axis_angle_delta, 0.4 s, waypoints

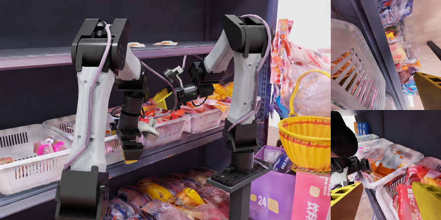R 324 -220 169, 53 82 -23, 84 -55 -2, 80. L 282 -39 50, 26 6 -96, -93 28 -24, 94. Camera -482 489 412, 71 -66 -25, -68 -73 0

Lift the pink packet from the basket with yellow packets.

right position: 0.0 0.0 0.0; rotation: 0.35 -0.71 0.61 0.1; gripper: 8.0
left position: -0.1 0.8 0.2; rotation: 0.96 0.08 0.28 0.8; gripper: 9.4
